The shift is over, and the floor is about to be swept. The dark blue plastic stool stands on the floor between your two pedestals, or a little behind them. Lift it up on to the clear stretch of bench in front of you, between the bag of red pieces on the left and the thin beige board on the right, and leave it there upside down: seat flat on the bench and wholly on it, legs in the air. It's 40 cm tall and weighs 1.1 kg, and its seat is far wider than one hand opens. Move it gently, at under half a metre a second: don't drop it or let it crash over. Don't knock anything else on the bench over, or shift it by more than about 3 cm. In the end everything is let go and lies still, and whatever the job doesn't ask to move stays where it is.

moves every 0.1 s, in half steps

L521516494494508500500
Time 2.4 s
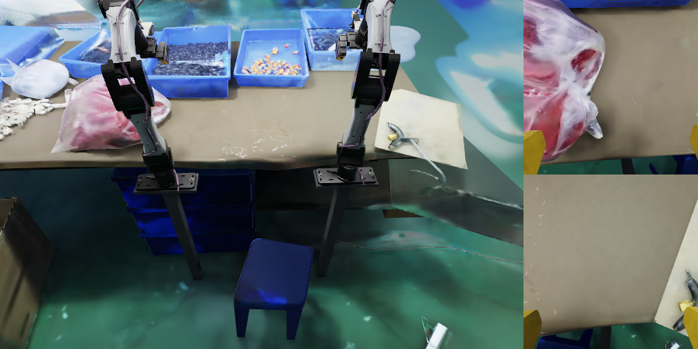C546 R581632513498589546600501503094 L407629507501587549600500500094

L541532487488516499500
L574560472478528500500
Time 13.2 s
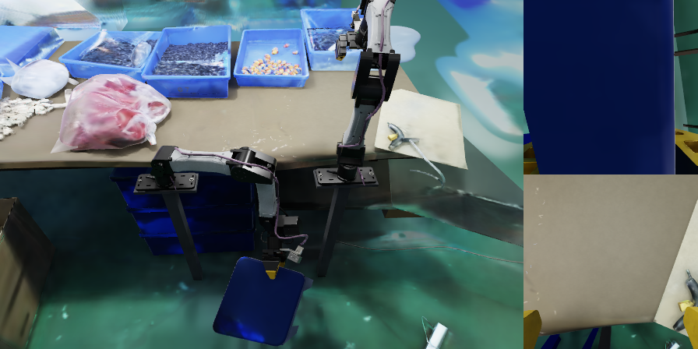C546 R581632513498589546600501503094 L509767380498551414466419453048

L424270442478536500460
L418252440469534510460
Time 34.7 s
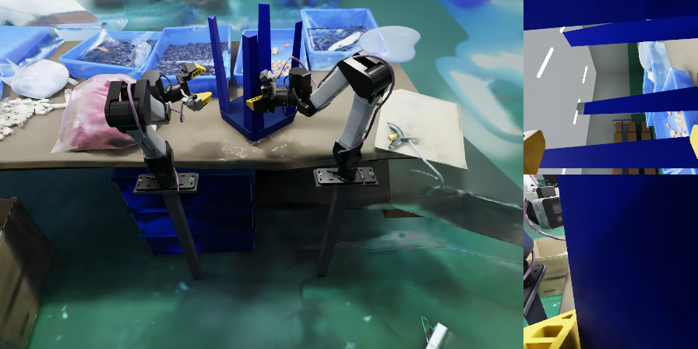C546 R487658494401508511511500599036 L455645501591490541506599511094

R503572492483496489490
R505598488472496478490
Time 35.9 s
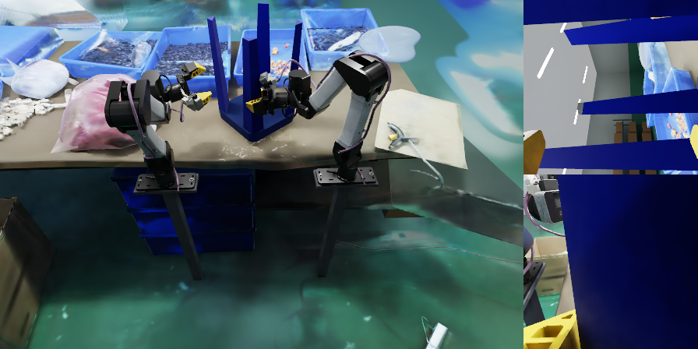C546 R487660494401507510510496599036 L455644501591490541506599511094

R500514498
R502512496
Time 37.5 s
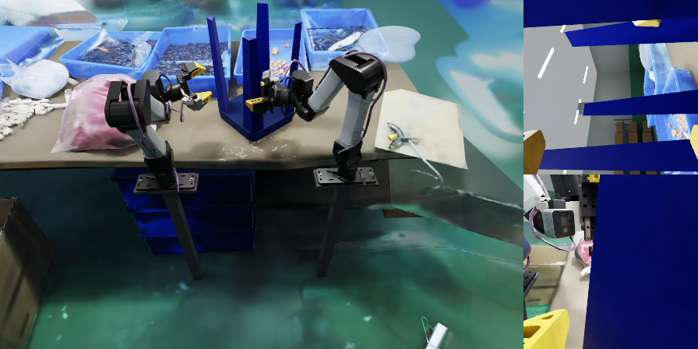C546 R487655494401496510510484598068 L455644501591490541506599511094

R520536496477498486537
R537540495471498484515
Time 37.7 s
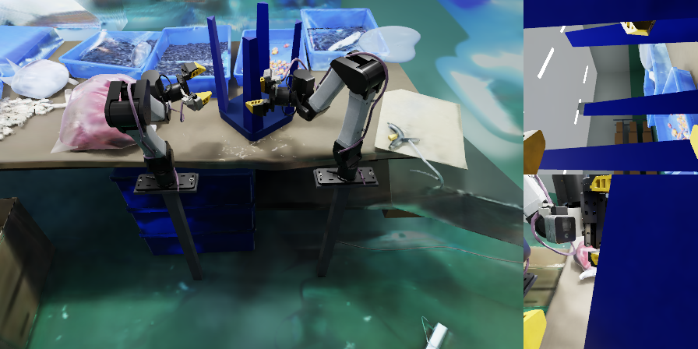C546 R488652494401493510511481598091 L455644501591490541506599511094

R575542490469498482506
R602548484465498479500
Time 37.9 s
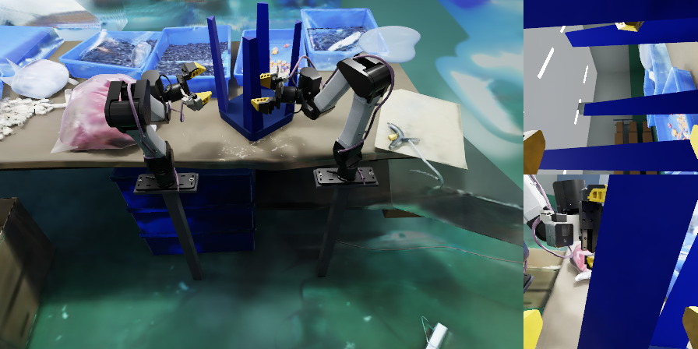C546 R495649494401492511513478597093 L455644501591490541506599511094

R614552479462496477500
R610556474456492477500
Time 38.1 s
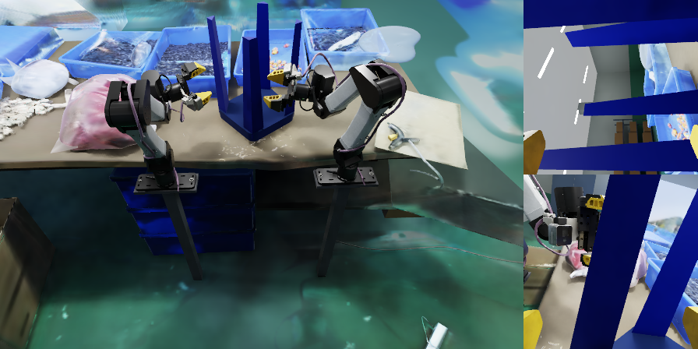C546 R506646494401491514516473595093 L455644501591490541506599511094

R580568474450488478500
R556576474443486480500
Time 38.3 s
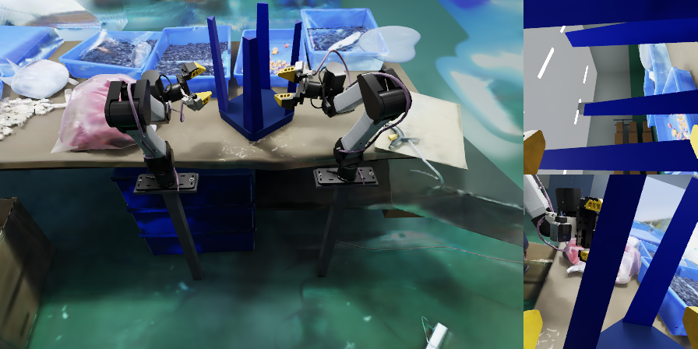C546 R514645494401492514516470594093 L455644501591490541506599511094

R524582478439486481500
R507576483441488485500
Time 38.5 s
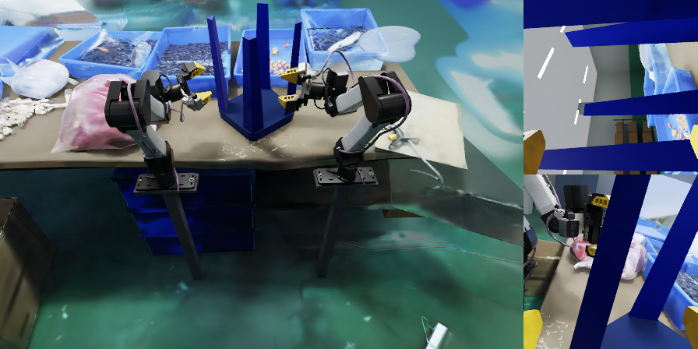C546 R515646492401495511512472595093 L455644501591490541506599511094

R501570488445492488500
R500568494445496488500
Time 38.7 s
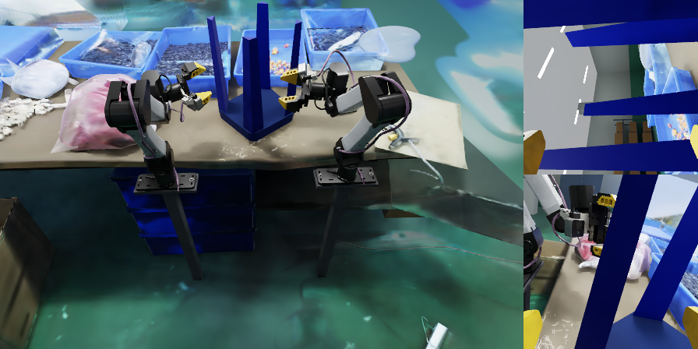C546 R515646491401495509510472595093 L455644501591490541506599511094

R500566498447498488500
R500566498447498488500
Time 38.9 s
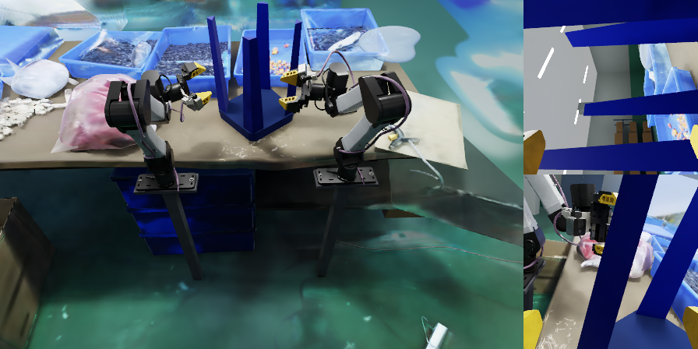C546 R515648491400496509509475596093 L455644501591490541506599511094

R500560500451500490500
R500552500457500491500
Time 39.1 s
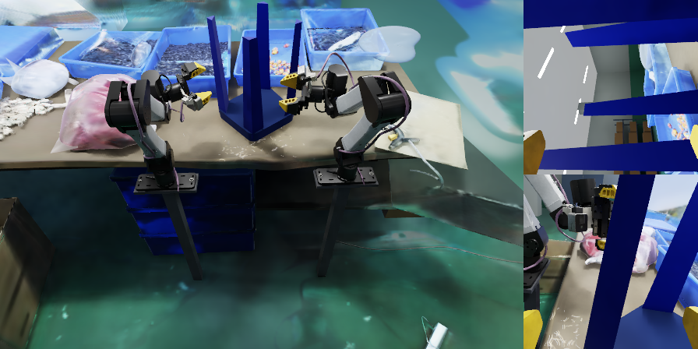C546 R515650491400498508509481598093 L455644501591490541506599511094

R500542502463500491500
R500530502472500494500
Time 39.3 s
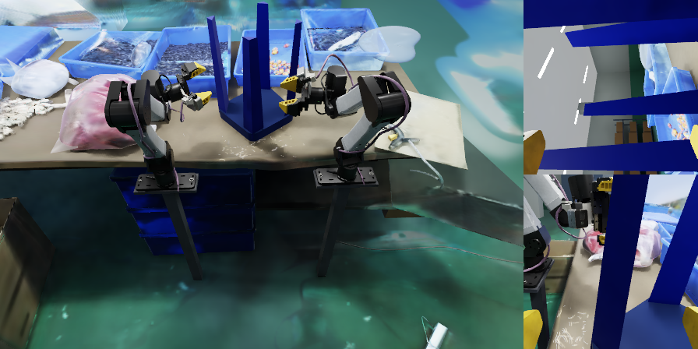C546 R515652491400500509509487599093 L455644501591490541506599511094

R500522502478500494500
R500516502486500497500
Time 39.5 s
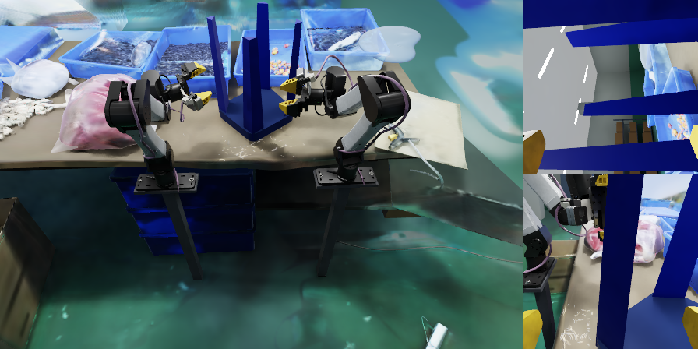C546 R515654491400501509508492599093 L455644501591490541506599511094

R500510502490500497500
R500504502
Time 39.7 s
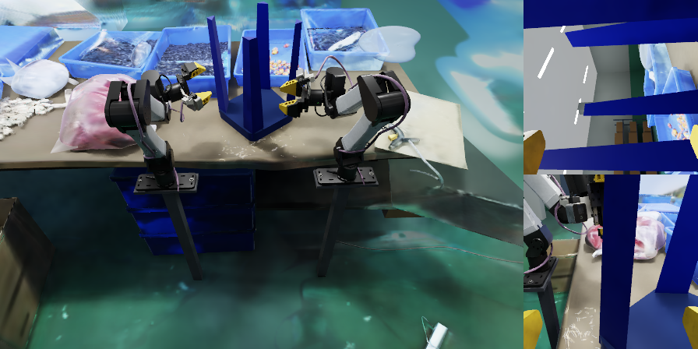C546 R515655491400502509508495599093 L455644501591490541506599511094

hold
hold
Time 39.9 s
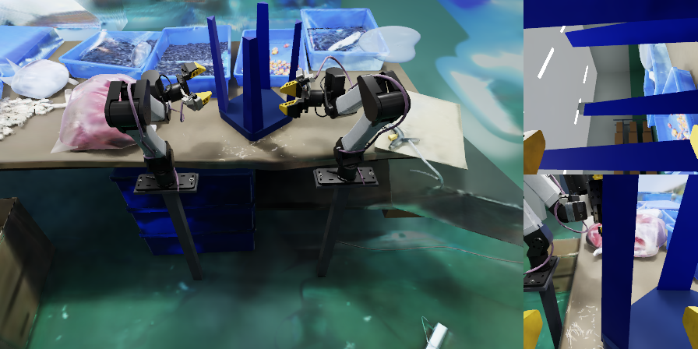C546 R515655491400503509508496600093 L455644501591490541506599511094

R500494502
R500494502
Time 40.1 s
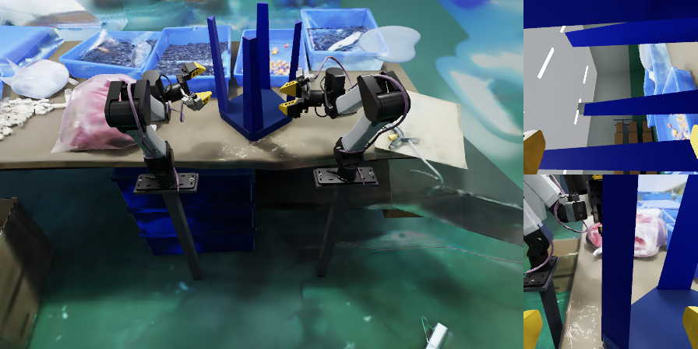C546 R515655491400503509509496600093 L455644501591490541506599511094

R500494502
R500494502
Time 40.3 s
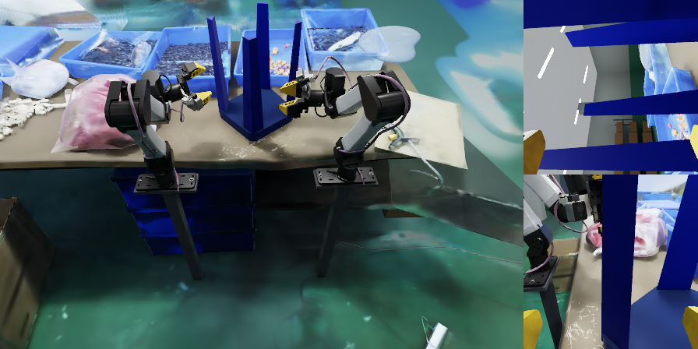C546 R515655491400503509509496600093 L455644501591490541506599511094

R500494502
R500494502
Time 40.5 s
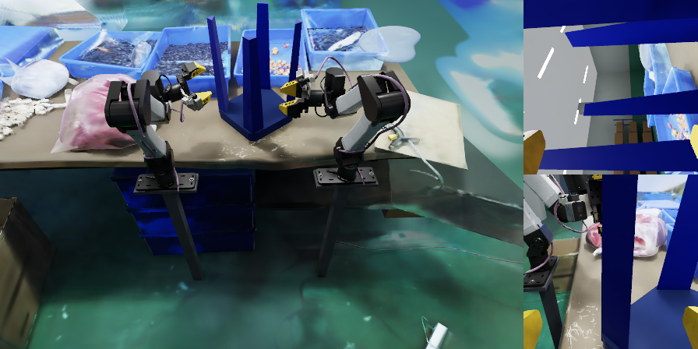C546 R516655491400503509509496600093 L455644501591490541506599511094

R500494500
R500494500
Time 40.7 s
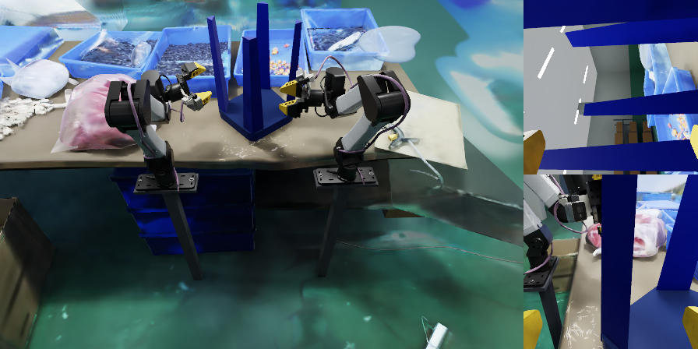C546 R515655491400503509509496600093 L455644501591490541506599511094

R500496500
hold
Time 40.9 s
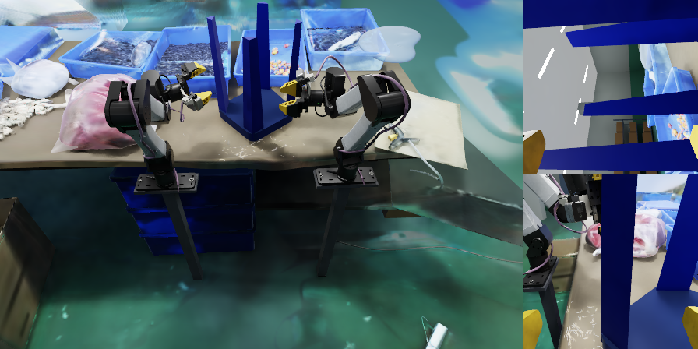C546 R515655491400503509509496600093 L455644501591490541506599511094

hold
hold
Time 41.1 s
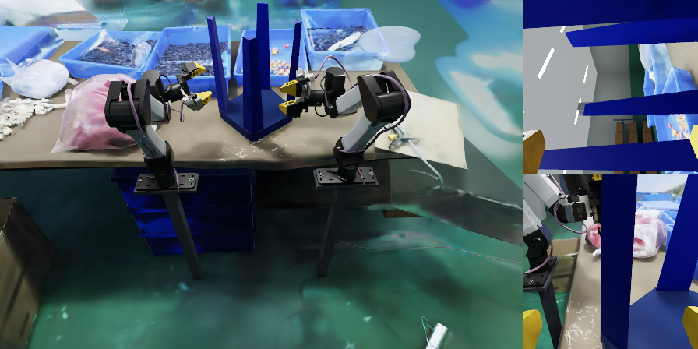C546 R515655491400503509509496600093 L455644501591490541506599511094

done
